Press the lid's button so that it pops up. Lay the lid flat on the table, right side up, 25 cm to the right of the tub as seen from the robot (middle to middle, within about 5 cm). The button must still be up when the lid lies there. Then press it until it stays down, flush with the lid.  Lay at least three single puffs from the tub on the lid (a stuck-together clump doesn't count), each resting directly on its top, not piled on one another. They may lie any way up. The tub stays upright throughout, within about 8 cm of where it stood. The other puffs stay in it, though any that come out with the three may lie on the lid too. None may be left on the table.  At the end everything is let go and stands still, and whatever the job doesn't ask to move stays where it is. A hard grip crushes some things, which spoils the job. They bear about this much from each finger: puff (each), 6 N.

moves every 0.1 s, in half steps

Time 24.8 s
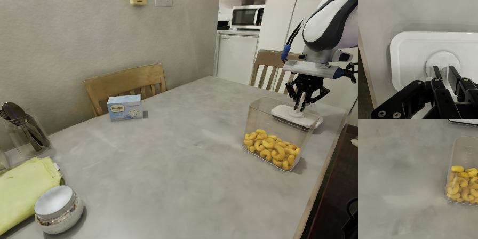C531 R611580399500600499436501577012e624436314

R500502502500500500483
R500502502500500500493
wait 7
R498504504
R494506506
R494514506
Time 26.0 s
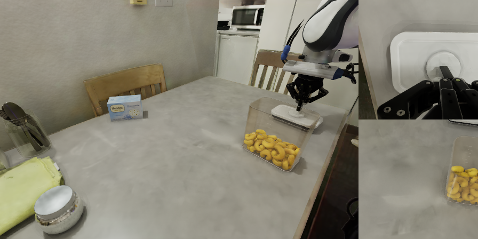C531 R611581399500600499436501577000e624436314

R494524506
R494530506
R494534508
R494532510
R492530512
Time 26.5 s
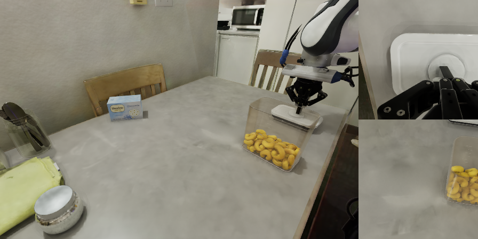C531 R612584398501600498436502577000e623438316

R492534510
R492538510
R492538510
R492538510
R492534510
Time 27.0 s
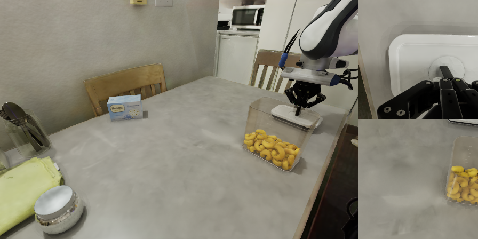C531 R612586398501600498436502576000e622439317

R492532510
R492528510
R492524510
R492526510
R492528510
R492530510
R492532510
R492532510
R492532510
R492532510
R492532508
R492532508
R492532508
R492532508
R492532508
R492514508
R492496508
R492456508
R492418508
